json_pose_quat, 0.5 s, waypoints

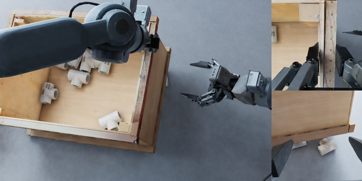R 423 -79 180, 28 79 -54, 94 -33 1, 88. L 470 25 321, 20 -29 -94, -15 -95 26, 20. Camera 131 63 1330, 22 0 -98, 0 -100 0
{"right": {"position": [0.423, -0.079, 0.180], "rotation": [0.274, -0.716, -0.508, -0.393], "gripper": 0.088}, "left": {"position": [0.470, 0.025, 0.321], "rotation": [0.139, 0.982, -0.061, 0.109], "gripper": 0.020}}

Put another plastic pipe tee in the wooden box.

{"right": {"position": [0.461, -0.066, 0.059], "rotation": [0.279, -0.677, -0.568, -0.377]}, "left": {"gripper": 0.000}}
